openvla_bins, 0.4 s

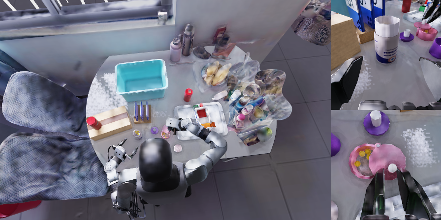R 29 109 1063, -59 22 78, 16 -91 37, 15. L -195 195 1013, 56 -66 50, 82 53 -23, 78. Camera 1068, -1 -37 -93

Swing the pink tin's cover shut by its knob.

126 137 125 130 134 154 43 128 128 128 128 128 128 244
